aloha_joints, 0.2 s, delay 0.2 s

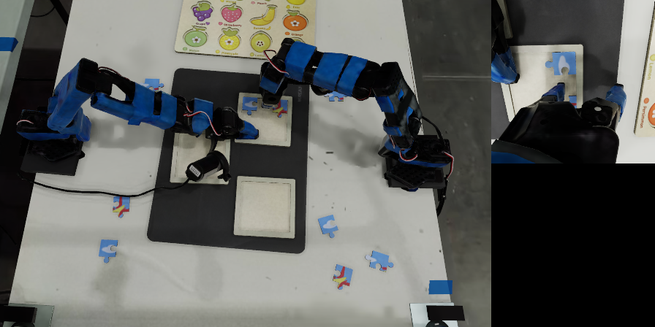R joints 25 39 -30 75 -66, 113 -58 26, 4 10 -99, 100 -3 4, 62. L joints -6 42 8 -20 3, 34 -39 28, 8 -87 -48, -5 48 -88, 2. Camera -266 -31 681, 33 1 -94, 7 -100 2
[-0.113, 0.729, 0.140, -0.347, 0.052, 0.01, 0.438, 0.689, -0.519, 1.301, -1.159, 0.53]

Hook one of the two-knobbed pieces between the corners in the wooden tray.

[-0.117, 0.742, 0.163, -0.340, 0.049, 0.01, 0.449, 0.617, -0.348, 1.194, -1.140, 0.54]
